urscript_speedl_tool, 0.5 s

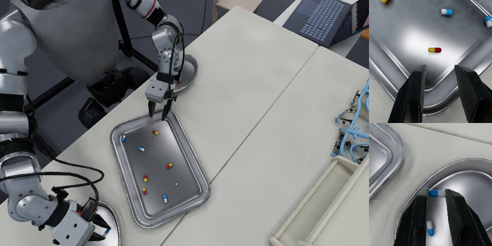R -178 510 -16, 62 72 -32, -47 1 -88, 18. L -77 516 284, -24 73 -64, -95 -4 32, 30. Camera 563, 0 89 45, 100 -1 0

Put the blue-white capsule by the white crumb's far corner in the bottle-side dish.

speedl(in_tool([-0.008, 0.018, -0.006, 0.00, 0.00, 0.00]), a=5) # right
rq_move(215) # right
speedl(in_tool([0.013, 0.001, 0.015, 0.01, -0.01, -0.01]), a=5) # left
rq_move(159) # left
